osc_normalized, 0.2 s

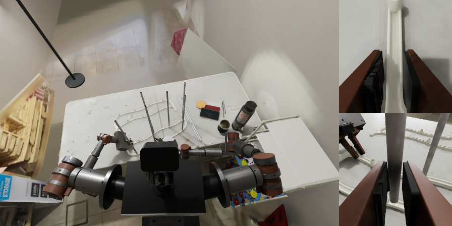R 368 92 117, 58 73 -36, 78 -62 -1, 11. L 389 307 23, 18 -54 -83, -95 -30 -1, 15. Camera -151 -38 1366, 52 2 -85, -1 -100 -3

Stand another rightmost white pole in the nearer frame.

[0.000, 0.022, -0.008, -0.003, 0.000, 0.017, 0.82, 0.000, 0.000, 0.000, 0.000, 0.000, 0.000, 0.78]
